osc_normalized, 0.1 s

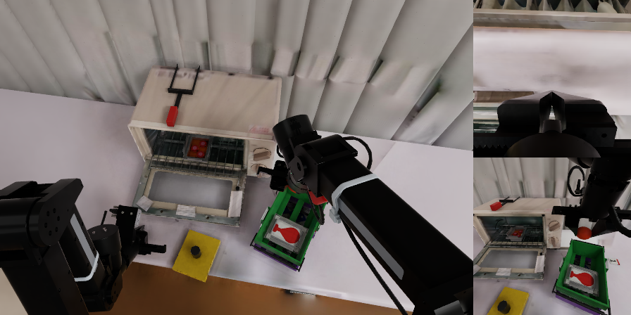R 378 -88 180, 34 -3 -94, 13 99 1, 38. L 284 273 22, 74 -1 -67, 0 100 -1, 0. Camera 47 -2 793, 53 8 -84, 14 -99 0

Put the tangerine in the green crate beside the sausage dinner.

[-0.012, -0.022, -0.080, 0.001, 0.012, -0.025, 0.18, 0.000, 0.000, 0.000, 0.000, 0.000, 0.000, 1.00]
